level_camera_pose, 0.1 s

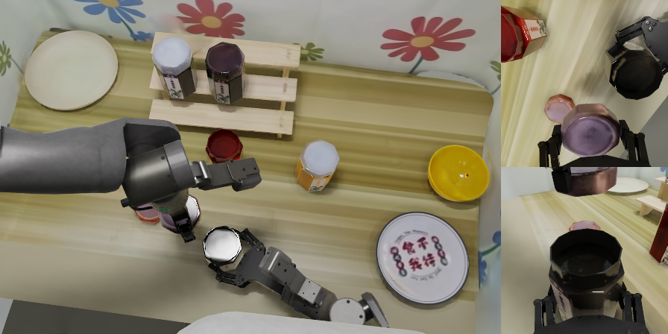R -48 847 133, -84 24 49, 51 0 86, 71. L -119 736 183, -3 100 6, 34 7 -94, 71. Camera 892, 0 94 34, 100 0 0
R488712283416524549551500586071 L470684296497600506534507406071

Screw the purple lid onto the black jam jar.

R488712283416524549551500586058 L472684294498600506533506406058
